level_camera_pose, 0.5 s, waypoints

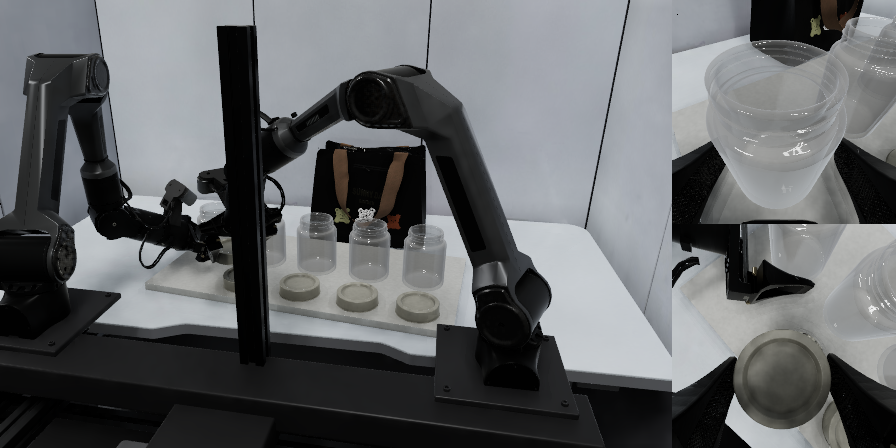R -175 399 868, -28 85 44, 83 -1 56, 73. L -233 446 998, 74 44 51, 58 -2 -81, 93. Camera 487, 0 38 93, 100 -1 0
R456600467472585544583499556073 L442611500574544551558498419093

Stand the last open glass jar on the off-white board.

R455600467472585544583499556059 L430600493573543553559498419093
